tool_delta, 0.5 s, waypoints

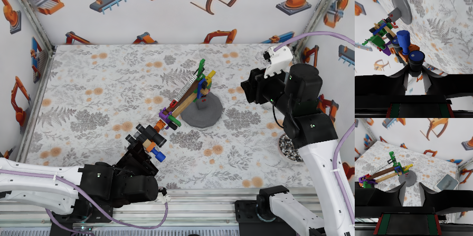R 215 615 476, -37 30 88, 92 1 38, 40. L -118 751 322, 29 57 77, -60 74 -32, 37. Camera 948, 1 87 50, 100 -1 0

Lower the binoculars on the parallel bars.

R499500500498500500501 L511502500502505493463
